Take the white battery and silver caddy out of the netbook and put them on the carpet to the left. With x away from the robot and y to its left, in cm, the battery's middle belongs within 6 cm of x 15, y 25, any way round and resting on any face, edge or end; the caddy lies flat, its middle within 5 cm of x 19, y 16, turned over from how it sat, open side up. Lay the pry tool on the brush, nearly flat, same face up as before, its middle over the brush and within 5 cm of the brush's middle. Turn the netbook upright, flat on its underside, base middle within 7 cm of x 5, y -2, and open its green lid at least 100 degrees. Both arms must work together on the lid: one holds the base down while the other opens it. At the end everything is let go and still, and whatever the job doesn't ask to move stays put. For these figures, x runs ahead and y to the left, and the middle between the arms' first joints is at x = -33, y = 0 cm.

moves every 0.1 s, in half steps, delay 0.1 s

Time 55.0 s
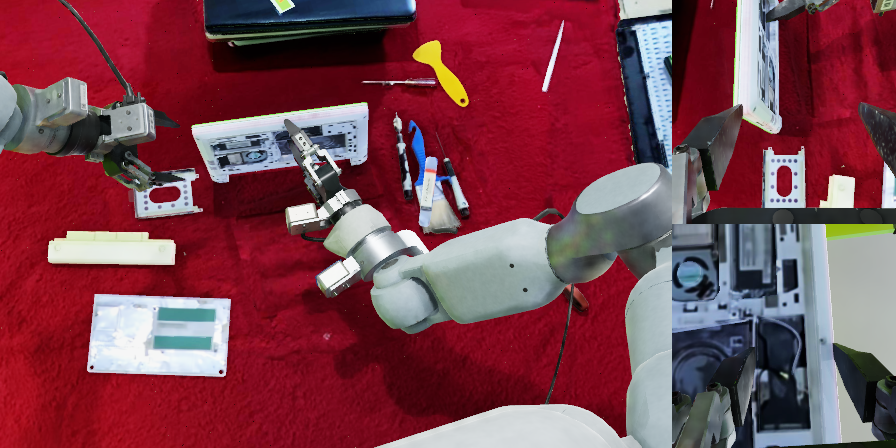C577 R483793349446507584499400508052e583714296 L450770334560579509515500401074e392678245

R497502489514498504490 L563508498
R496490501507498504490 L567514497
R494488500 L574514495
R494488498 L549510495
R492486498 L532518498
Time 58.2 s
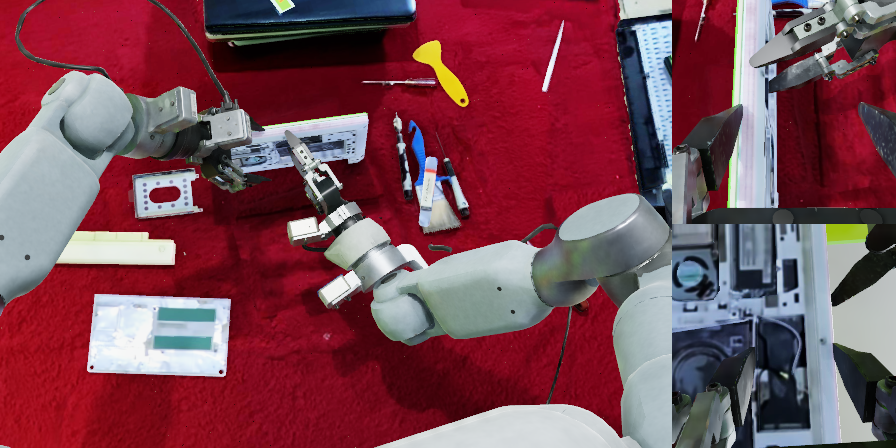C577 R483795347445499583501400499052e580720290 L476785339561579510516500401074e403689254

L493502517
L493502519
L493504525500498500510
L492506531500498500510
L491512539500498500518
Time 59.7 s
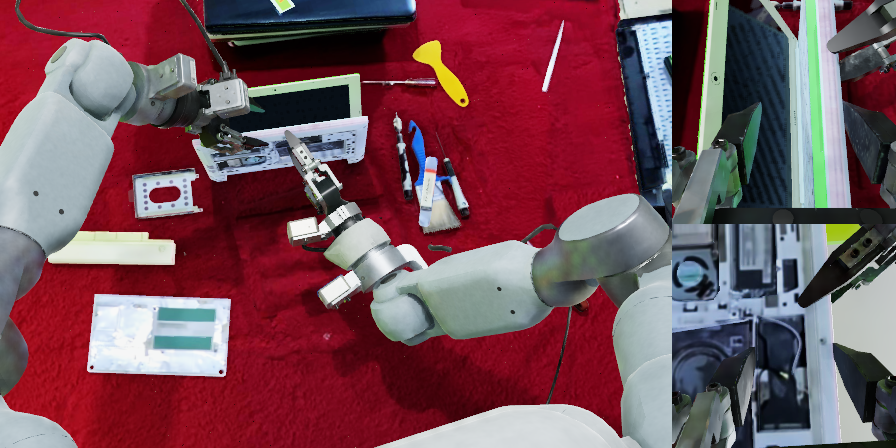C577 R483794347445499583501400499052e580720290 L475790350561579510516500401051e414692264

L496496482
L500496484
L498496485e488508482
L498498491500500500460e495508488
L501496496499500498460
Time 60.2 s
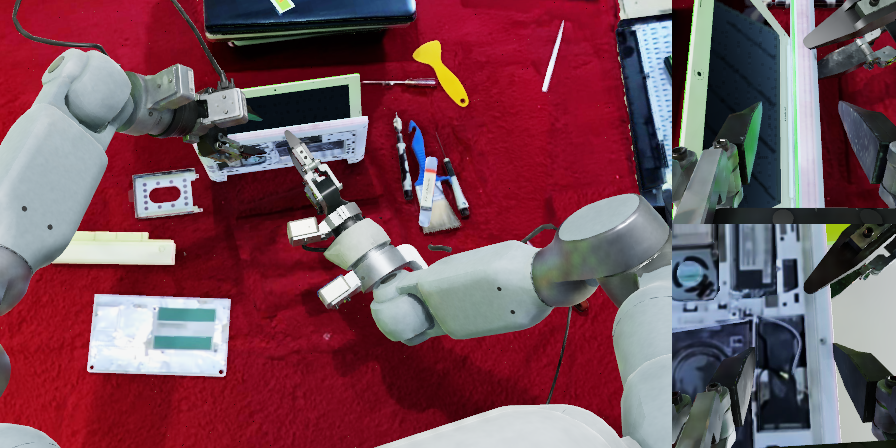C577 R483794347445499583501400499052e580720290 L474789347560579510516500401044e410692260

L499498498501500498461
L498498499500500500480
L499498502500500500486
L498500501500500500486
L498500501500500500486
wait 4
R500502500498502499517
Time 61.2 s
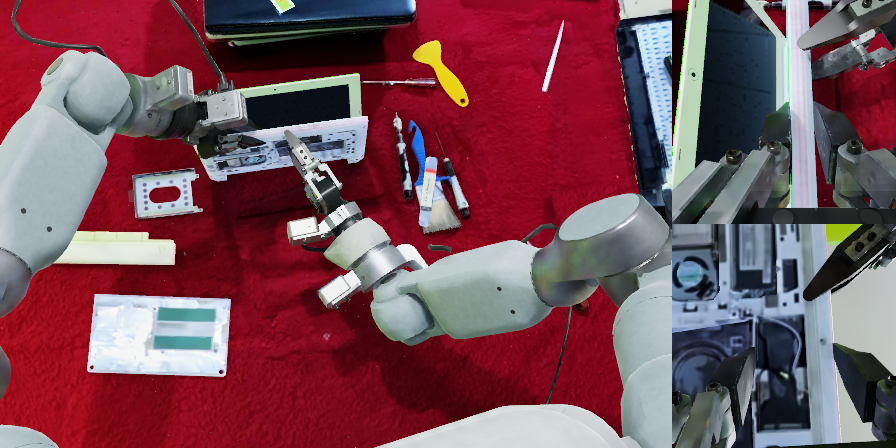C577 R483794347445499583501400499052e580720290 L474789346561579510516500401014e410692260

R500502500498502499517
R500502500501500498514
R504508499 L504496501
R506510500 L503496503
R504510499 L503494503
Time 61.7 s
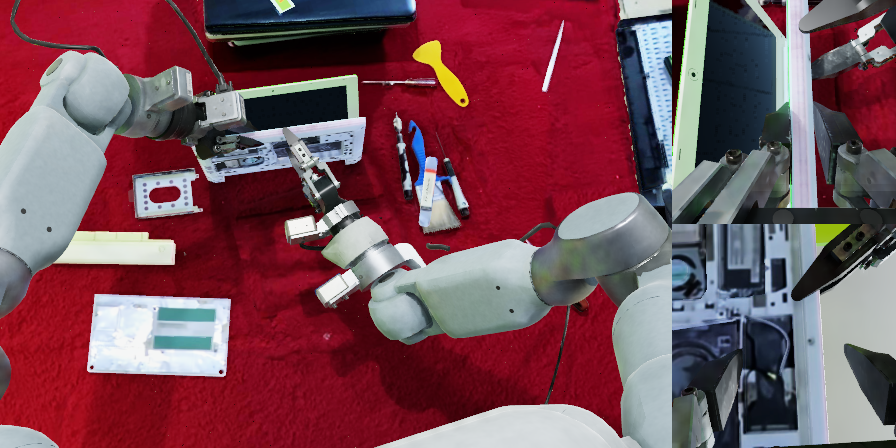C577 R482793348445498583502400498068e580720290 L473790346560579509516499401014e410692260

R504510499 L504494501
R516508479 L504496501
R527504462 L503496503
R543508449493498496460 L503496503
R550512447489494493460 L501496502
R545510456489492493460 L501496502
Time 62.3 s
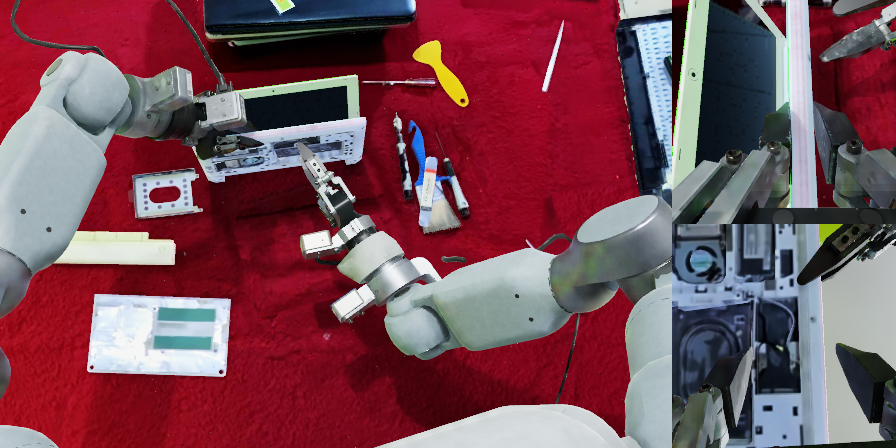C577 R489794341445501583499400501049e586718289 L473789346560579510516500401014e410692259

R546508461488492491469e562474502 L504498493508500500490
R553508465487490488481e567464506 L505500483514500502490
R563512465485490488492 L506504469514500502490
R533504476491494494500 L509504475508502500490
R532504475491494494500 L512504472512502501490
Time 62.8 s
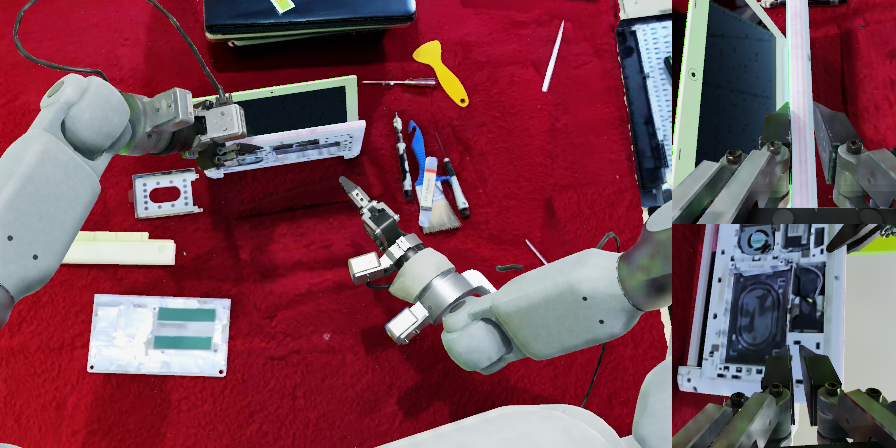C577 R504798332440516578488401511008e602710291 L474789344559579517517509402014e404692253

R544508466487490488500 L509506467522502504490
R561514467487490486500 L506510454522502504490
R549510464487488488500 L515514444524502502490
R545514458485488488500 L522512442532502503490
R532512465487490488500 L522518435534504503490
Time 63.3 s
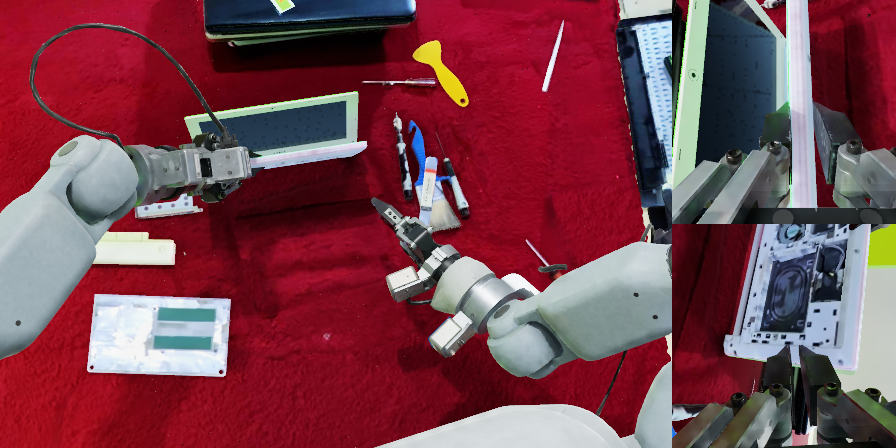C577 R518801323436532569475406521007e612700293 L474791335556574537516534407014e396693238

R517514467488492491500e523478498 L522522433532504505490
R506512471489492493500e518486496 L521526437532502505490
R505512472490494491500 L520526443534502503490e497524433
R503512472490494491500 L518532443534502503490e504530439
R503510474491494494500 L517534446534500503490
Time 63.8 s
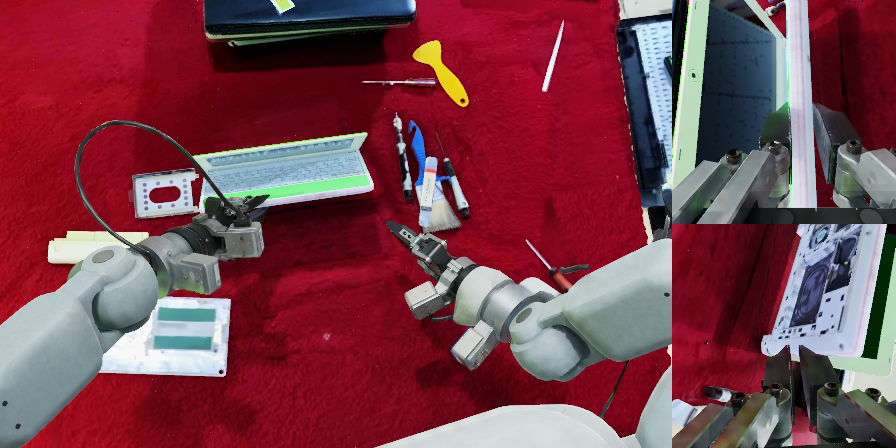C577 R521804316435545562465411528007e616695294 L477798322553562558512562423014e393697222

R505514474492494492500 L514538450532500503490
R505514472492492492500 L513548445530500504490
R505512474492492492500 L511560445520500503490
R507512475490494491500e511490497 L512562447510502501490
R500506484495496496500e512496493 L509550459
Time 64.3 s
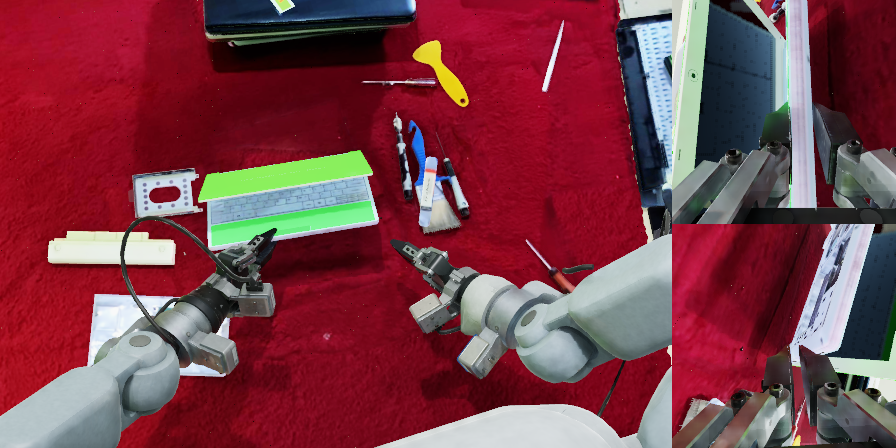C577 R523808310436554555457416532007e617692296 L479806314551547572512579440014e396704214

R502506484495496496500 L506564454
R504510478493494494500 L506568454495502503485
R502506484495496496500 L502568455495500505484
R500506484495496496500 L498560462495500505483
R503510482493496494500 L499554466495502503482
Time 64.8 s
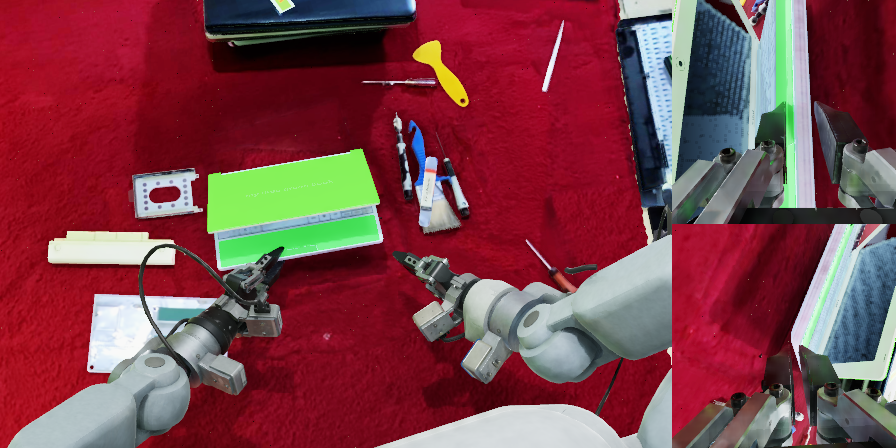C577 R524810306437559549452420535007e618690296 L481817308551546572512580441019e401710214

R502508484493496496500 L498550470497502503481
R499504487e510500492 L496540476e514516487
R500500494e511502489 L496536478e511514489
L498532479
L498532479
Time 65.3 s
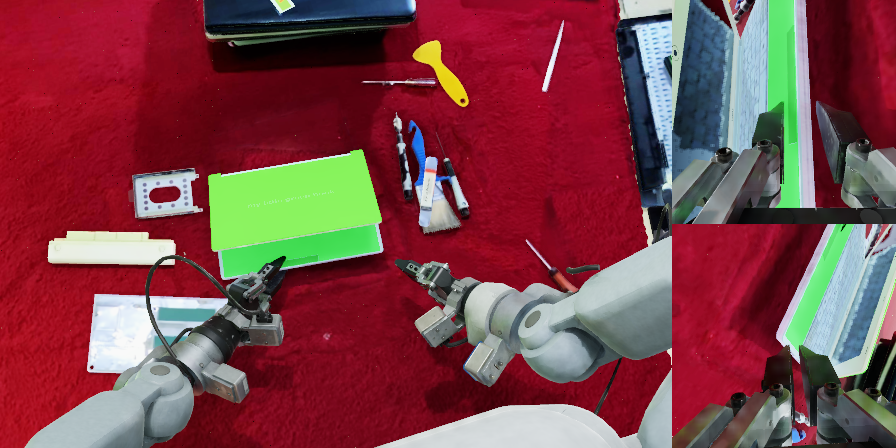C577 R525811304437562547449422536007e619690295 L481823306552546572512580441021e405714214

L497532481
L497532481
L497530481
L497524481
Re506502491 L496518482
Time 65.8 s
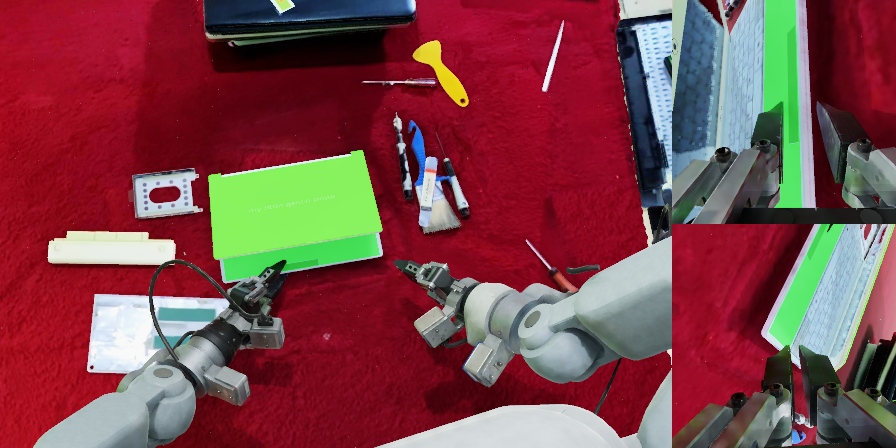C577 R524811303437562547449422536007e619690295 L481826305552546572512580441022e407715214

Re506502491 L498516483
L498516483
L498514483
L500510485
L501506490
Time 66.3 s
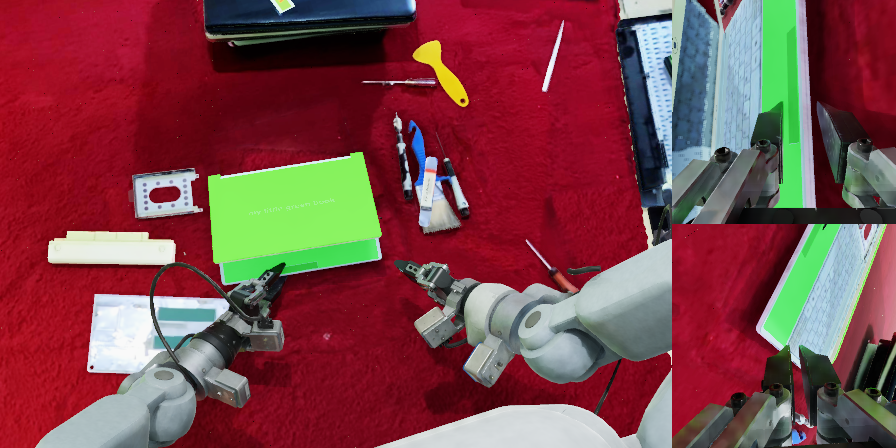C577 R524811303437562546449422536007e620690294 L481828304551547572511579440022e407716214

L501502496
hold
hold
L501498498498500499514
L501496498498500499508
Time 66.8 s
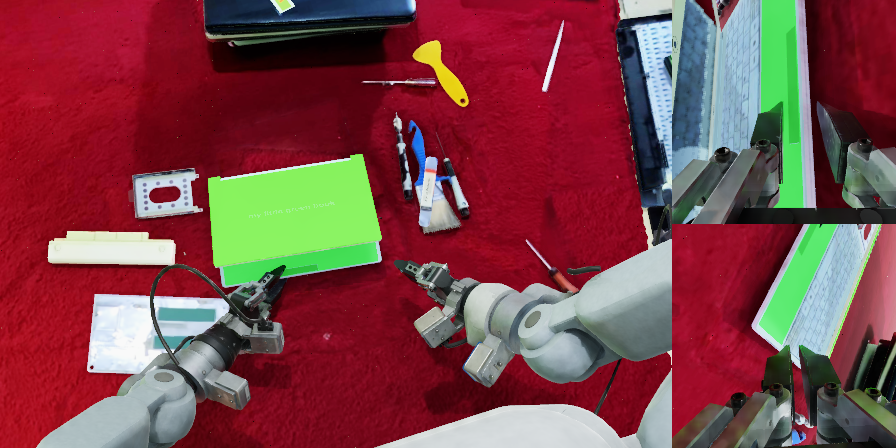C577 R524811303437562546450422536007e620690294 L481828303551548571510579439022e407716214

L502492501502500501506
L502492501
L499494496
L500496492
L502492486
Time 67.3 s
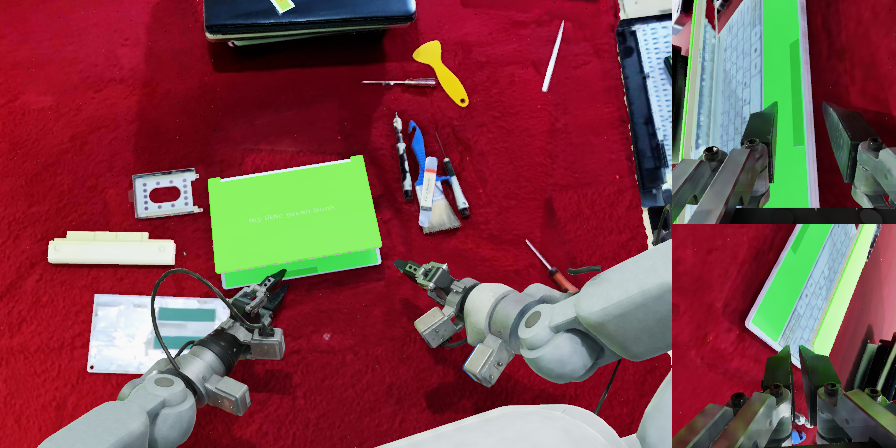C577 R524811303437562546449422536007e620690294 L481828300551548571510579439029e405714212

L504488478
L503466482501498498515
L505442489501498498515
L506434500501500498511
L507434506
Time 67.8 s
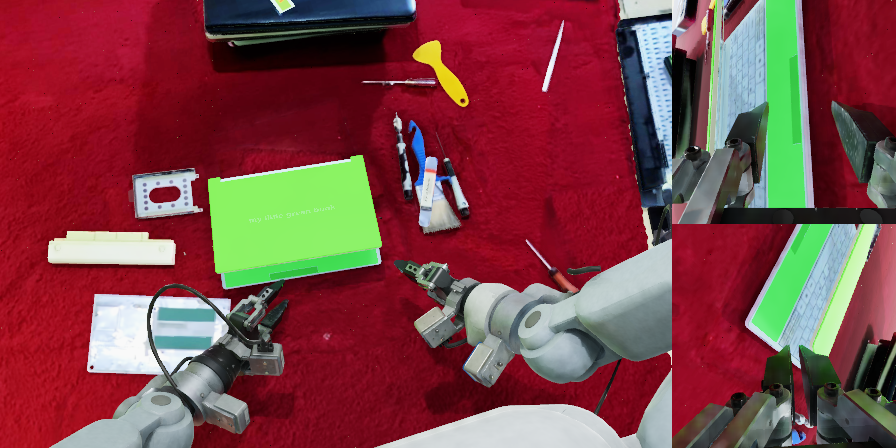C577 R524811303437562546449422536007e620690294 L481821295551549570510578438042e401711208

L503458511
L501480511
L501494511
L497496510
L497496510
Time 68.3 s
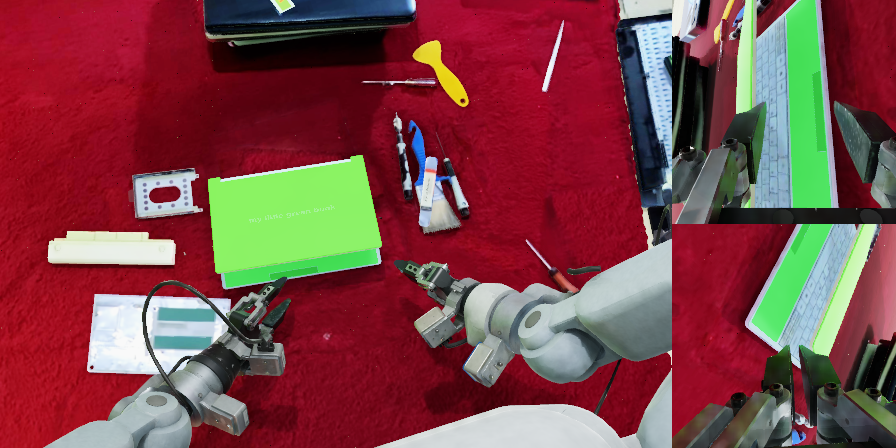C577 R524811303437562546449422536007e620690294 L482815295552548570510578439044e398707207

L497496510
L498496508
L499498504
hold
hold
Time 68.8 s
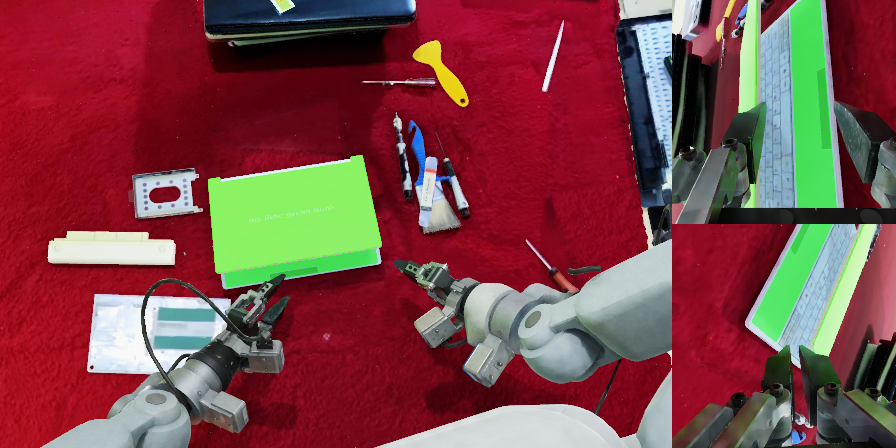C577 R524811303437562546449422536007e619691294 L482815296552548571510579439044e398707207

hold
R490526508501498498500 L501490502500498500500
R479550515 L501482502500496500500
R473562522500498500500 L500482508
R475566524 L496488515
R484546521 L494494515
R489530516e489524489 L494496521
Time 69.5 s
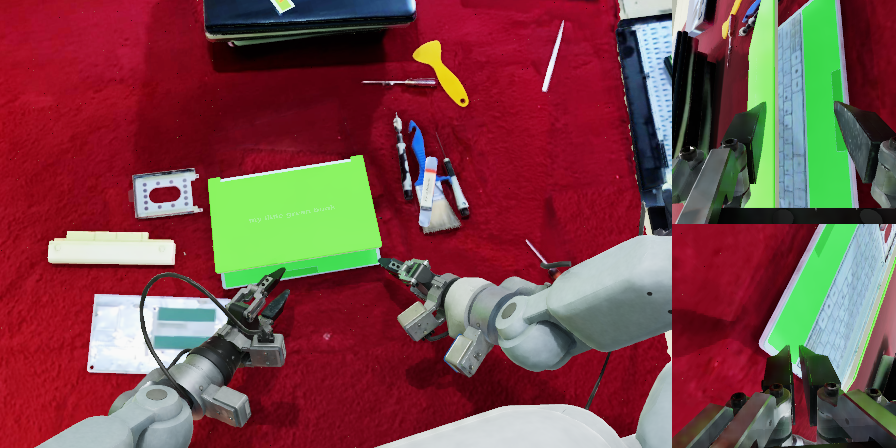C577 R518824307436562545449422535007e611699295 L482811299550548572512579440044e397706208

R488526513e491522487 L493502527
R492522508 L492500537
R496516505 L492502537
R501514502 L493502535
R499512502 L493502535
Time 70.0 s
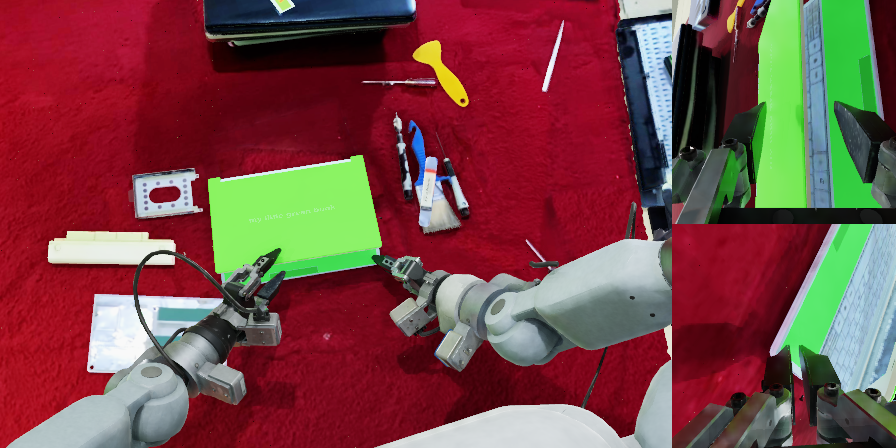C577 R517828309436562545449422535007e609703293 L480812306550548572511579439044e398707210

R502512501 L495488528
R504510499 L497474520
R507510498 L496454524496498499500
R507510498 L493440535492498498500e479474494
R507510498 L496444538
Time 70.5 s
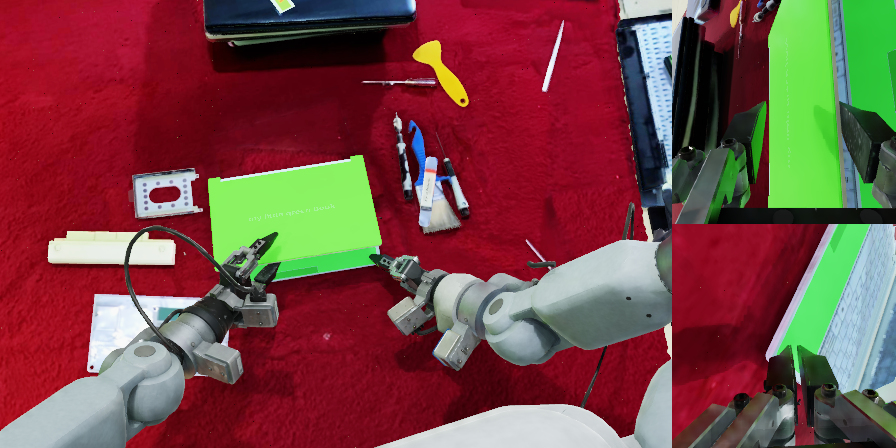C577 R516828309435561546450421535005e608704293 L479807311550551570512576436045e396705212

R507510498 L494444546495500496500
R507510496e507504489 L491446549488500497500
R507510496e509504490 L491440556494500498500
R509510496 L490448559492500498500
R509510496 L490454561486500496500
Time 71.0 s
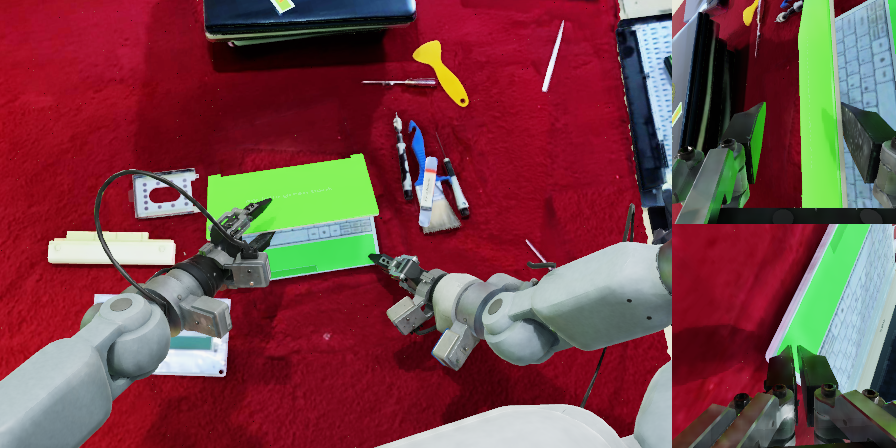C577 R515828309435561546450421535005e609704292 L478796321551557564513569429045e393700215

R509510496 L487454563490498497500
R509510496 L486460569490498497500
R509508496 L487470569486500498500
R509508496 L485470571490500499500
R509510496 L483476572490498497500e518508542
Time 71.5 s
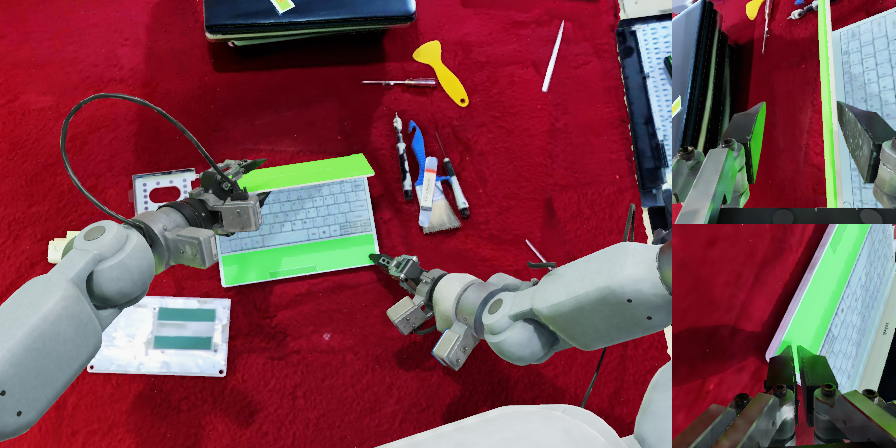C577 R515828309435561546450421535005e609704292 L476789334553564555514558419046e394698225

R509510496 L482486574486498496500e524512550
R509508496 L484486568490498497500
R509508496 L481494569492498500500
R509510496 L482502568490498499500
R509510496 L480502565492498500500
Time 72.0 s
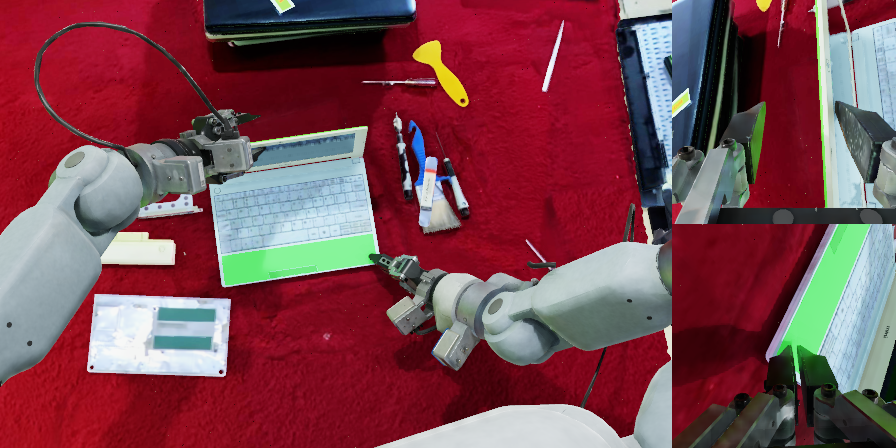C577 R515828309435561546450421535005e609704292 L473786349555569547516547413046e399699237

R509508496e509504488 L483500539
R509508496e511504489 L485504531498498499500
R509510496 L490508530
R509510496 L490510530496498501500
R509508496 L489508524
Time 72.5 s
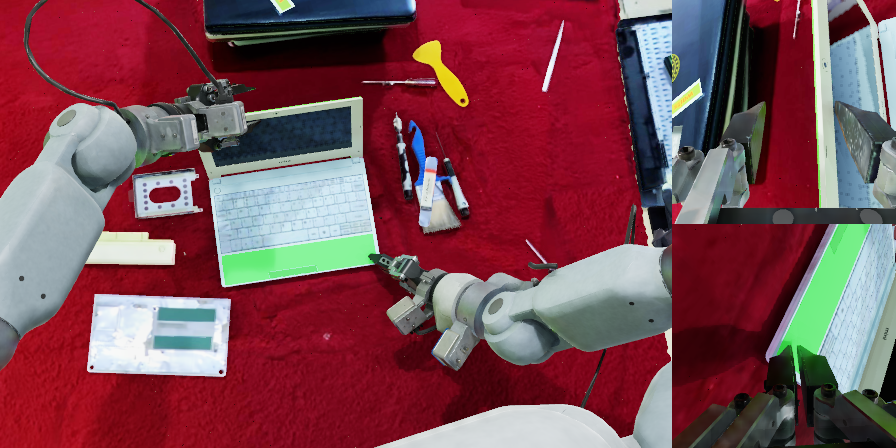C577 R515828309435561546450421535005e610705291 L471787359555570545516544412046e405699246

R509508496 L490506520
R509510496 L491506516498500499500
R509510496 L491506516
R509508496 L491506516
R509508496 L491504516498498501500
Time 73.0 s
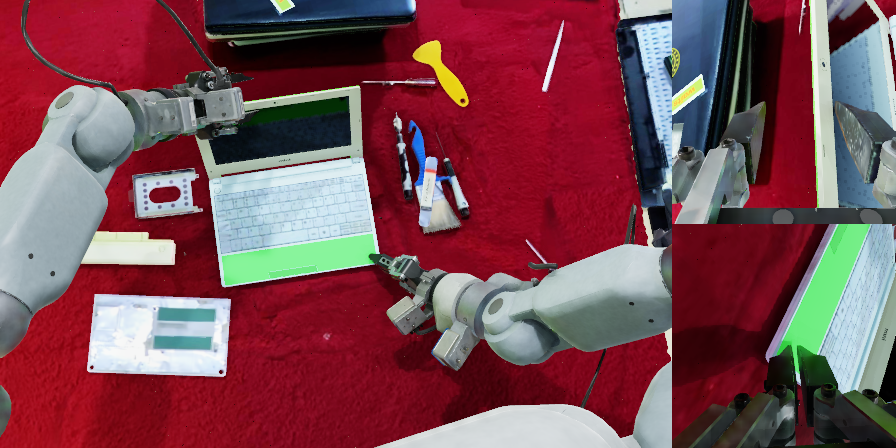C577 R515828309435561546450421535005e610705291 L470789363556571543516542411046e408700251

R509510496 L493502511
R509510496 L494500507
R509508496e509502490 L497500503
R509508496e509502490 L498500501
R509510496
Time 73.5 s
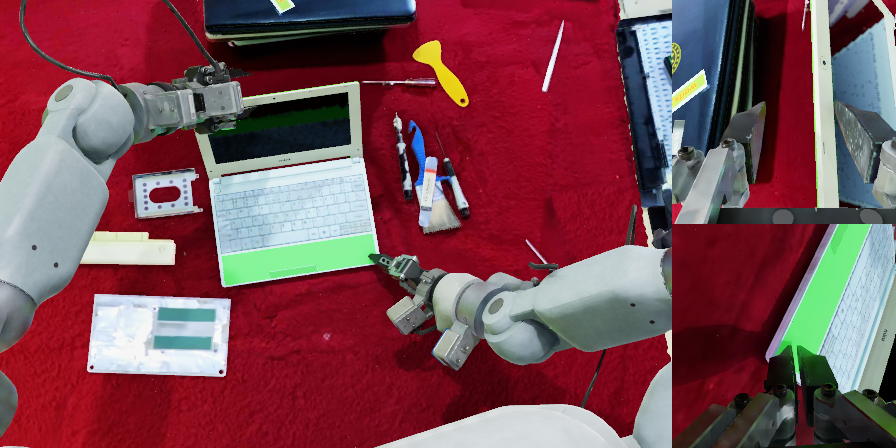C577 R515828309435561546450421535005e611705290 L470789365555572543517541410046e409699253

R509510496
R509508496
R509508496
R509510496
R509510496
R509508496
R509508496
R509510496
R509510496
R512492493 L498486506
R517476492 L497470510
R528446495501498498540 L489446503501500498524
R530420504502498501540 L479434492501502498524
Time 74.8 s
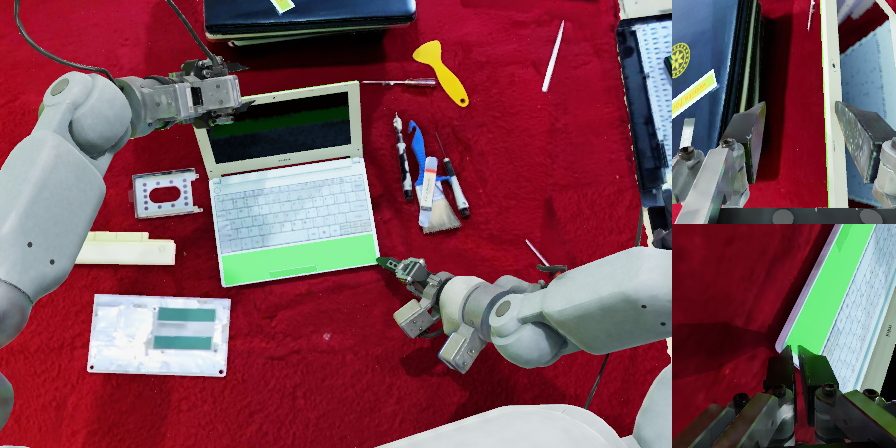C577 R519826308437563545448422536011e615701289 L469785366555572543517541410049e408698252

R545406510501500502533 L462424473500502500516
R551398510501498502515e582416474 L453414460500502500505
R547408511501498502506e573422466 L457422461
R536416512 L468434466
R514450508 L489466478
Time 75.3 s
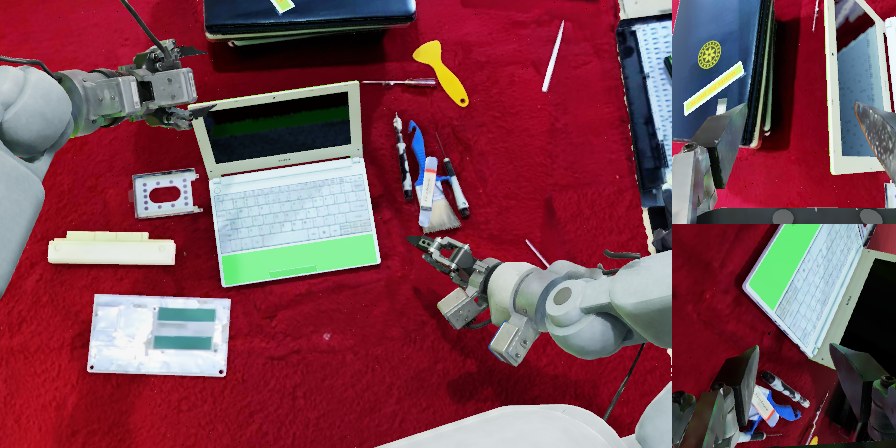C577 R533805309437563544448423535050e631684286 L457766360554572544518541411069e396690243

R500480506 L501490490e498504491
R494494500 L510502494
R495494503 L510504494
R495494503 L508504494
R497496503 L506504493
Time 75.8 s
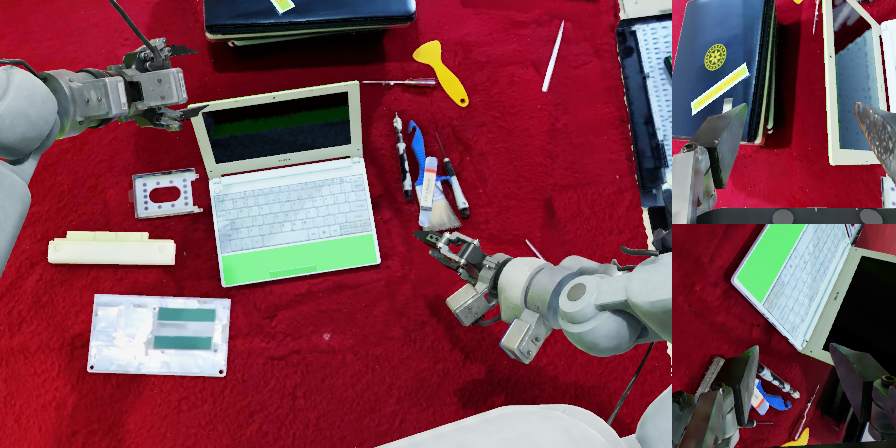C577 R534801310436562545448422535050e634680285 L456763358555571544517542411069e394689241

L505504495
L503502497
hold
hold
hold
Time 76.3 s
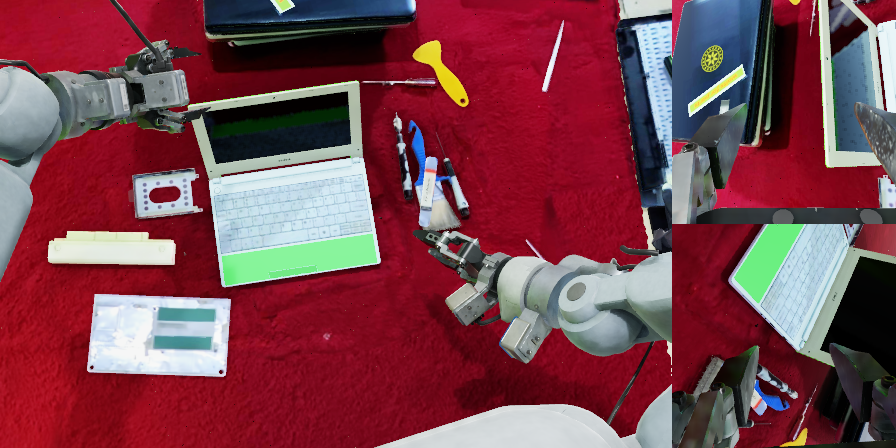C577 R533801310436562545448422535050e634679285 L456764358555572543517541410069e395689241

hold
hold
hold
hold
hold
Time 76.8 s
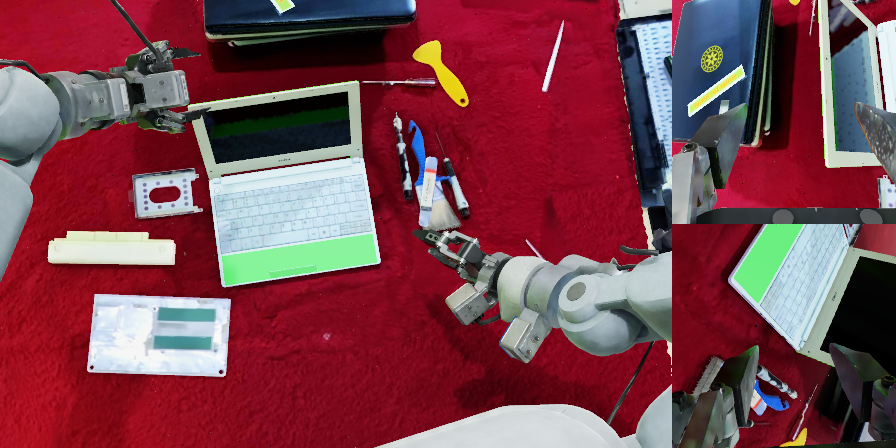C577 R533801310436562545448422535050e634679285 L457764358555572543517541410069e395689241

hold
hold
hold
hold
hold
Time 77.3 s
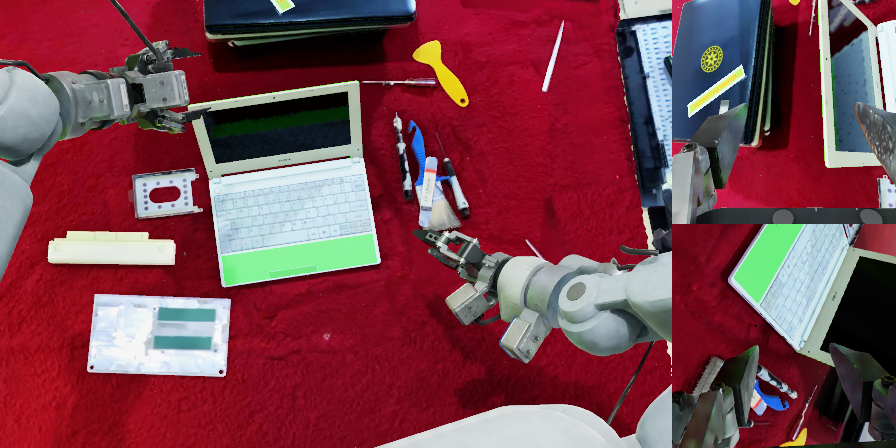C577 R533801310436562545448422535050e634679285 L457764358555572543517541410069e395689241

done
